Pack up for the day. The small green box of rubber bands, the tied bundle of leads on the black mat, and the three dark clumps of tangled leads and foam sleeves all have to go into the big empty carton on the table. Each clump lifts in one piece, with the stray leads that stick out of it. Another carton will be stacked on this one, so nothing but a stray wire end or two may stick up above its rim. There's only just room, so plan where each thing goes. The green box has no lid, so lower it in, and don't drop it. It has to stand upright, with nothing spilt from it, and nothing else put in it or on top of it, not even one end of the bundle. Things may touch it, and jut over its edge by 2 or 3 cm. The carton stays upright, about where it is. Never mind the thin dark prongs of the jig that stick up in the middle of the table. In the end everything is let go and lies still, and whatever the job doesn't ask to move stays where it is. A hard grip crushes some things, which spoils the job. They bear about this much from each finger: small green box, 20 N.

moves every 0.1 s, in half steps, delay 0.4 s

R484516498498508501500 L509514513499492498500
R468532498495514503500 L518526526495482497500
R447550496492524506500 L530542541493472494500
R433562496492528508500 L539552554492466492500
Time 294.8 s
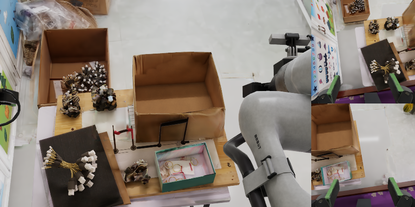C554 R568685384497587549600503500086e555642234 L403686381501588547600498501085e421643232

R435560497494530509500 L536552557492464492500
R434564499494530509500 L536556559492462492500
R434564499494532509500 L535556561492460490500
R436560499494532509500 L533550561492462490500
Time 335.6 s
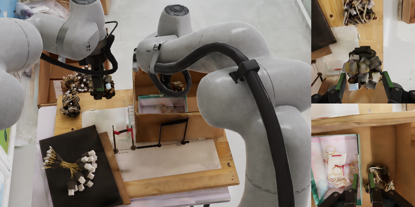C554 R506759448491600497499503600018e546637350 L454748447500600500495500600066e416632344

R570410425495530503540 L521376497499504502490
R577436413493534502540 L541400501
R569458411493532502540 L549428503499502502490
R572468408493532502538 L568456508
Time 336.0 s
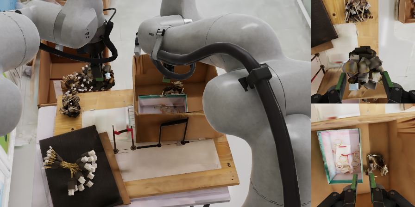C554 R510741448492600497502503600025e547631343 L454734448501600502493498600066e417628339

R573472406495532503530 L581476513499498502490
R567474412495530503521 L578488517
R569472413497530503513 L583498522499498502490
R571472413497532503500 L583502529501498504490
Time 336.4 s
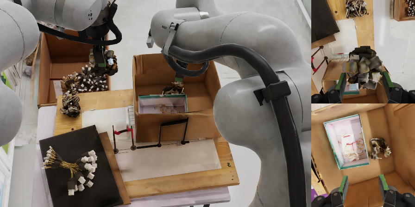C554 R520732442492600498517503598060e550625333 L459718448500600505495495600066e419626334

R565474418499530504500 L574504532500496506490
R568474417499530502500 L578504533502496507490
R568472415499532502500 L580504534502496507490
R563474420499530502500 L572504534502496507490
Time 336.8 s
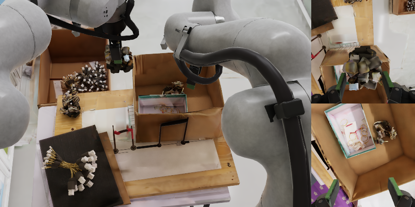C554 R531730434493600497532505595086e552621325 L472716448502600507495494600066e422627336

R565474418499530502500 L563512534500496506490
R568474417499532504500 L555518533500496506490
R561478419499530504500 L541522532500496506490
R563476418499530504500 L526534528500496508490
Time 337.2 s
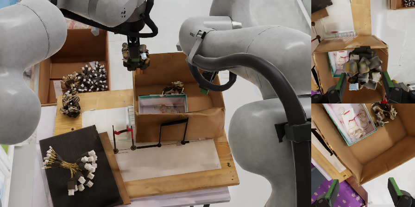C554 R542727426494600498546505589086e554618316 L485716451502600509494491599066e426630341

R564476416499532504500 L510544523500496508490
R557476418499530504500 L501546521500496508490
R560476415498530501500 L494556521500496506490
R563476413498530501500 L494566523502498507490
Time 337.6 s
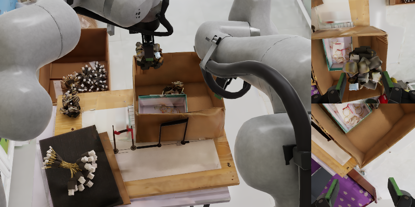C554 R553724419495600499558504581086e554616308 L495717453503599510494490599066e429634345

R557478418498528501500 L494568521503498505490
R563478418498530501500 L493582517504498507490
R568478415498530499500 L494592515504498507490
R563478420498528499500 L492588514504498507490
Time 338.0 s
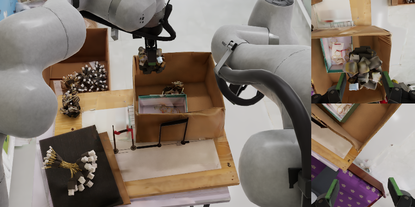C554 R563722412495600500570503572086e555615300 L496724453502600509493492599066e431636347

R566478416497528497500 L493592512503498505490
R568478415497530497500 L490596514503498505490
R563480420497528497500 L490588514505498505490
R562482421497528497500 L491582512504500507490
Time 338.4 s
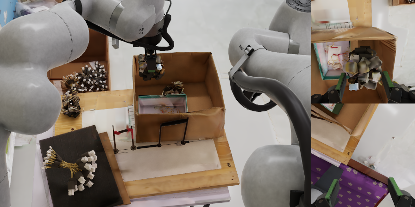C554 R573719405495600501580504560086e554615292 L496734454502600509493491599066e431639350

R558482424497526497500 L493572511504500507490
R550484429497524497500e489508447 L495562511504500507490
R537488438496518499500e490508454 L495548511504500507490
R530490444496514499500 L495542511504498507490
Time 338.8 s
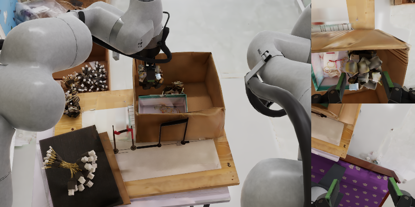C554 R584716398496600502588503548086e553615286 L495747455502600509492492599066e432643354

R522492450496512499500 L495538511503498505490
R519492453496510499500 L495536511503498505490
R514494456496508499500 L495532511503500505490
R506496462498506499500 L495530509504500507490
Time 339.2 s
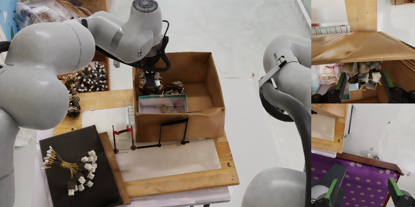C554 R592714392497600502593502537086e553616282 L494755455502600509493492599066e432646356

R499498467 L495530509504500507490
R496498468 L497530510504500507490
R496498470 L498532508504500507490
R496498470 L495530509502500507490
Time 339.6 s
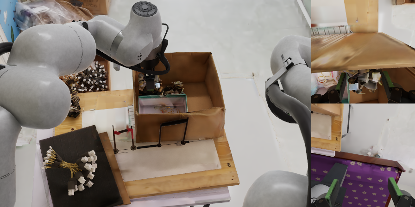C554 R596713389497600502595502532086e553616281 L494758455502600508492492599066e433647357

R497498474 L495524509502500507490
R496498482 L495518509505500505490
R496498491 L495514511505500505490
L495512511505500505490
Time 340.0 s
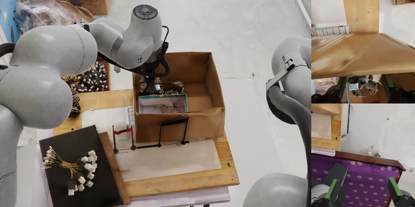C554 R596713388497600502595502531086e552616279 L494761455502600509493492599066e433648358

L496512507503498505490
R501502504 L498508506
R503502503 L501504504
R503502503 L503500505
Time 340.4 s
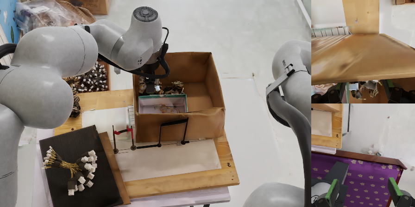C554 R596713385497600501595502531086e551617277 L494763455501600509493491599066e433649358

R503502503 L501498504
R501502504 L501498504
R501502504
R501502504
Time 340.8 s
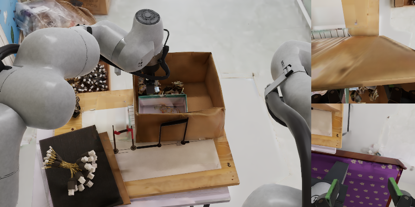C554 R595712385498600501595502531086e550617276 L494764456499599510492490599066e434649358

R501502504
R501500504
R501498504
R501498504
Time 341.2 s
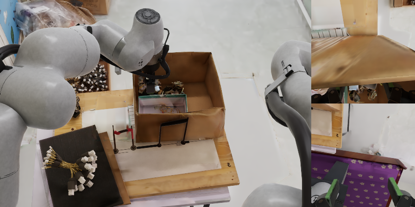C554 R595713384498600501595502531086e550617277 L494764456499599511492489599066e434650358

R503496505
R501498504
R501498504
hold
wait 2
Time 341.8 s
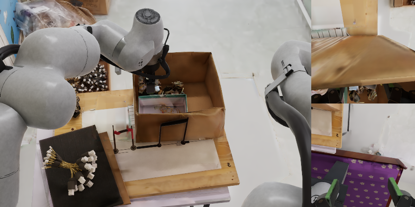C554 R595713385497600501595502531086e551617277 L494764456499599511492489599066e434650358

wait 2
L499498498499502502514
L499498498499502502509
L499498498499502502509
L498498499499500502505
L500478492
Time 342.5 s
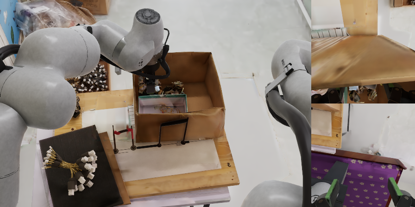C554 R596713385498600501595502531086e551617277 L494764456499599511492489599066e434650358

L502456486
L508426479
L510400472
L511382466
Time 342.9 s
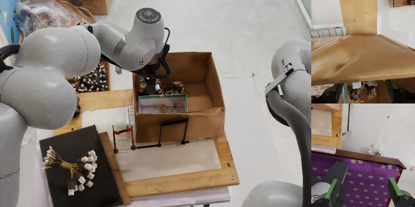C554 R596713385498600501595502531086e551617277 L494763457499599511492489599075e435649358

L509372459
L487388455495506497500
L466406456495516497500
L445440458494530498500
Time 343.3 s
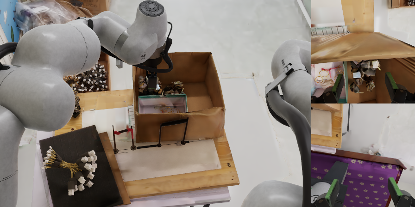C554 R596713385498600501595502531086e551617277 L495754456498599512493488599075e435646355

L431468463492542498500
L419490464492548498500
L412502466492552498500
L409508467492554498500
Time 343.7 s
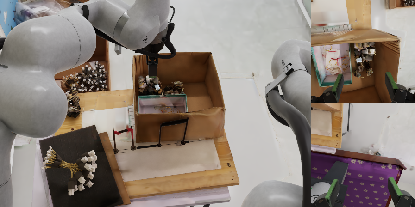C554 R596713385498600501595502531086e551617277 L495736453498599512496488599075e433638348

L409508469495556497500
L410508472495556497500
L412506472497556495500
L412506474497554495500
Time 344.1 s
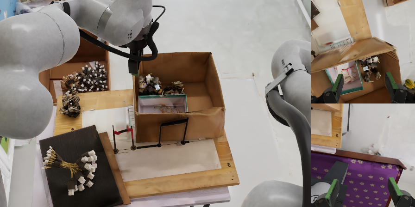C554 R596713385498600501595502531086e551617277 L483733451498600509519491598075e428633344

L414506475500554494500
L413506477500554494500
L415506477500556494500
L415508477499556496500
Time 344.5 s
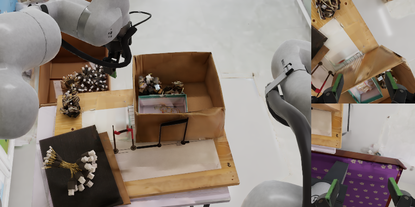C554 R596713385498600501595502531086e551617277 L468734449498600505545496589075e423630341

L417508478499556496500
L421514479500554494500
L425518480500554494500
L429532481500554494510
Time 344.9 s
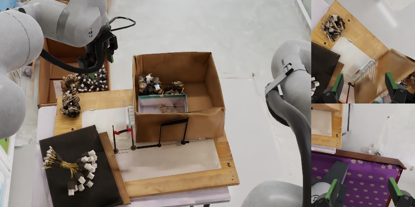C554 R596713385498600501595502531086e551617277 L453735448498600503567499574075e418628339

L432544482502552494510
L442562484502546494509
L450578487502540494500
L461578492502532494500
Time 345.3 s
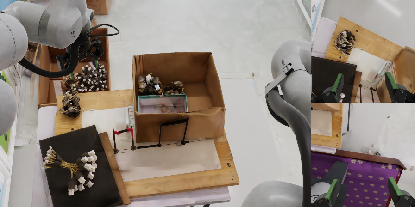C554 R596713385498600501595502531086e551617277 L440736446498600501585501553075e414627337

L468582496503528497500
L473578499503524497500
L477570500503522497500
L481562501503518497500
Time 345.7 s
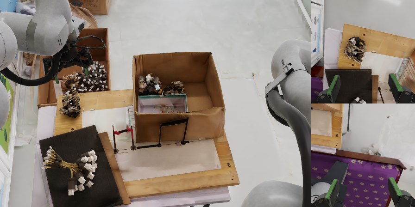C554 R596713385498600501595502531086e551617277 L430743444499600499594501534085e411628337

L485550502505516497500
L487542503505512497500
L489534501505510497500
L489530501505510497500
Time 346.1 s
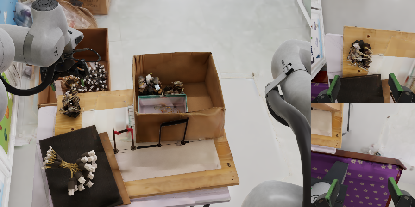C554 R596713385498600501595502531086e551617277 L426753443499600498597501523085e409630341

L489530501505510497500
L489530501505508497500
L490530499505508497500
L492528500503508497500
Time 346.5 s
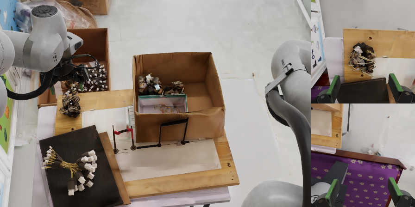C554 R596713385498600501595502531086e551617277 L424758443499600498598502518085e407632343

L494522500503506497500
L496516501505504497500
L497512503505502497500
L497510503505502497500
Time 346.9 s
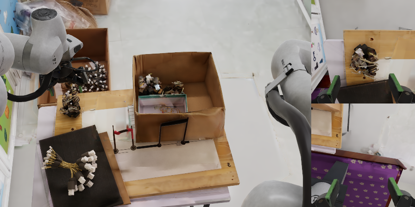C554 R596713385498600501595502531086e551617277 L423761443498600498599502515085e407633344

L498510501505502497500
L498510499
L499508498
L499504498
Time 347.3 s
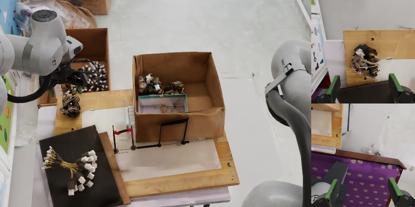C554 R596713385498600501595502531086e551617277 L423762443498600498599502514085e406634345

hold
hold
hold
hold
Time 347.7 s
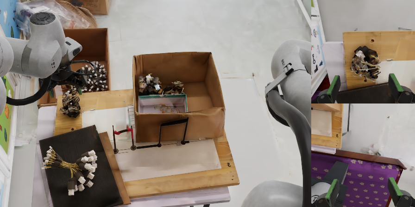C554 R596713385497600501595502531086e551617277 L423763443499600500599501513085e406634345

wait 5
L502520501
L499542502
L499566502500496500500
L497586503
L498586506
L500576506
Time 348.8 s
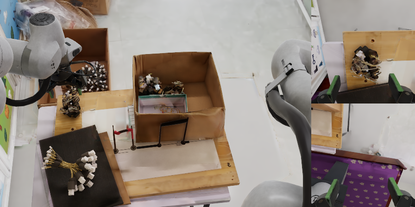C554 R596713385497600501595502531086e551617277 L423764443500600500599500513085e406634346

L502550509
L501528511
L500512515501494502500
L498504514501494502500
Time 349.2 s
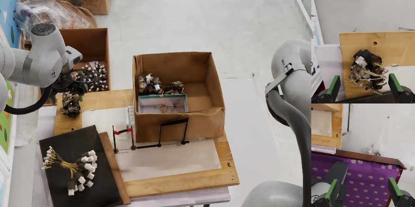C554 R596713385497600501595502531086e551617277 L422774443501600500599499513085e405638349

L498504514501494502460
L497504512501494504460
L500506508499496502460
L500506506499498502460
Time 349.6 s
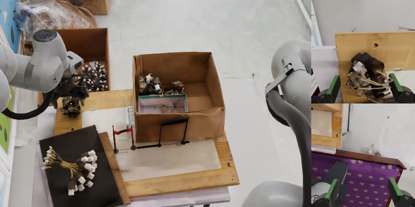C554 R596713385497600501595502531086e551617277 L423778442501600500599499513085e404640351

L499506502499500502460
L499506502498500499460
L498478501498500499460
L498452499
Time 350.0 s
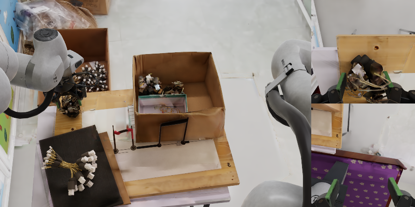C554 R596713385497600501595502531086e551617277 L422778444500600500599500515065e405640352

L499420498
L500392492
L504402485
L504426478
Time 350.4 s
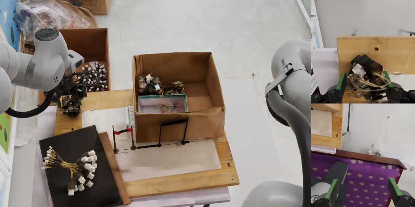C554 R596713385497600501595502531086e551617277 L422778444500600501599500515065e405640352

L505456474497504497490
L503476472495504495490
L504486470495504495490
L506486471495504495490
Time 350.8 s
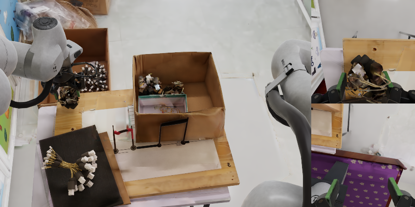C554 R596713385497600501595502531086e551617277 L422768447498600502599502517065e406638349

L502484476497504497490
L501484482
L501486490
L501492496
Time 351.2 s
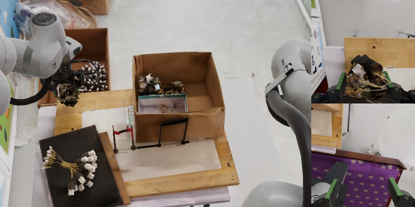C554 R596713385497600501595502531086e551617277 L422766446499600501599501516065e407636347

hold
L499504502
L499506504
L499506504
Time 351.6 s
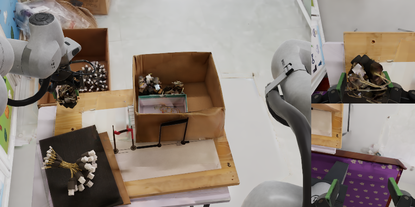C554 R596713385497600501595502531086e551617277 L422763444500600500599500515065e407634345

L500504506
L500504506
L500504506
L500504506
L500504506
L500504506
L500502506
L500502506
L498500506
L499500504
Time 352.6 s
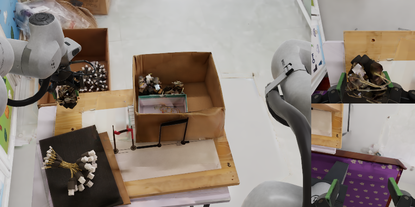C554 R596713385497600501595502531086e551617277 L422763443500600500599500515065e407634345

hold
hold
hold
hold
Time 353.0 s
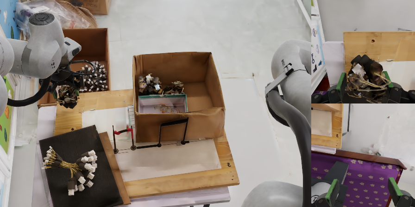C554 R596713385497600501595502531086e551617277 L422764444500600500599500515065e407634345

L500482500498490501490
L500464500497480503490
L501436498495466505490
L502412494492454506490
L501392490490448508490
L501384488489444510490
L504388485489444510490
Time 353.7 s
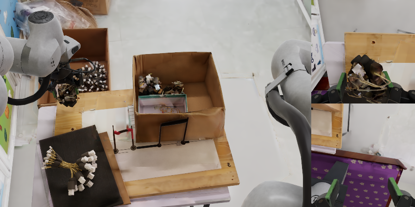C554 R596713385497600501595502531086e551617277 L422762445500600500598500519065e407634345

L508396486491442510490
L519410484490442508490
L527420484490442508490
L552426485490446508490
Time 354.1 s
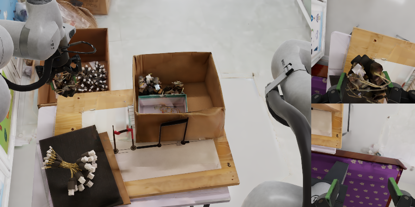C554 R596713385497600501595502531086e551617277 L422749445498600495591504542065e410631342

L573430484492450508490
L591448483492458506490
L598464483495464505490
L587478484495472505490
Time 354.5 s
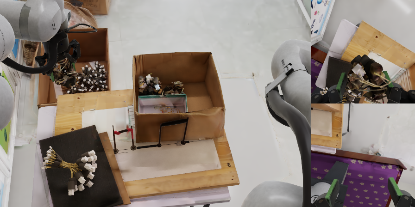C554 R596713385497600501595502531086e551617277 L425736445496599490576509565065e413628339

L585488485495474505490
L584494487493474504490
L582498489493476502490
L587500492493476502490
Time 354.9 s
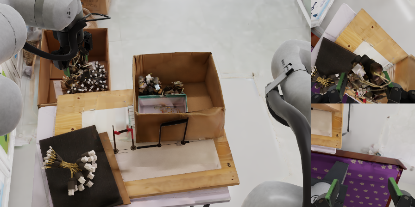C554 R596713385497600501595502531086e551617277 L438729443496599487562512577065e417628339

L591500493495476503490
L585500494495476503490
L589500493495476503490
L591498491493476502490
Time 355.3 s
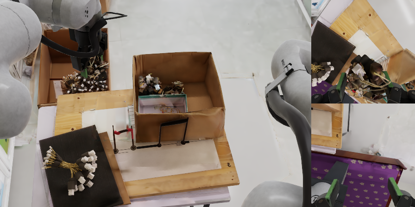C554 R596713385497600501595502531086e551617277 L451728441496599485553515583065e421629340

L587498492493478502490
L591498493493476502490
L593498494493476504490
L586498494495476505490
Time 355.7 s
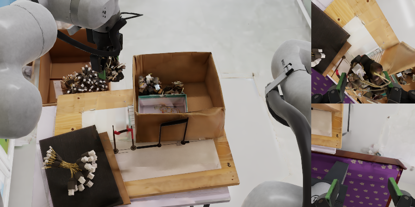C554 R596713385497600501595502531086e551617277 L464728440497599484545516588065e425631342

L590498495495476505490
L592498496495476503490
L586498496495478503490
L590498497493478502490
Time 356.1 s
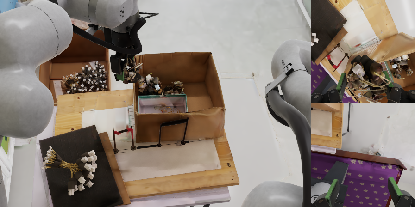C554 R596713385497600501595502531086e551617277 L478728439498598482536518591065e429634345

L592498498493476504490
L587498499495476505490
L589500499495476505490
L591500500495476505490
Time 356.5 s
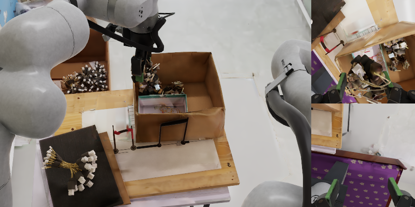C554 R596713385497600501595502531086e551617277 L491729438498598480527519594065e434638348

L585500500495476503490
L589500501495476503490
L591500502495476505490
L584498502495476505490
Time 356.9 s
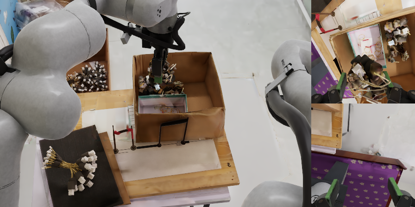C554 R596713385497600501595502531086e551617277 L505729436499598478518522596065e440643351

L589504501495476505490
L593512502495474503490
L586514502495474503490
L572538501497478503490
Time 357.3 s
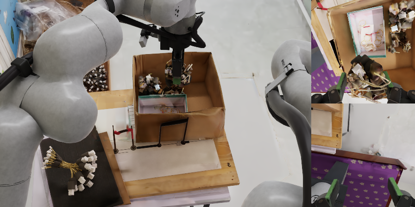C554 R596713385497600501595502531086e551617277 L518729435500597476509523597065e447651354

L560560501497484503490
L544566499498488501490
L527576499498490501490e517542507
L515582500499492502490
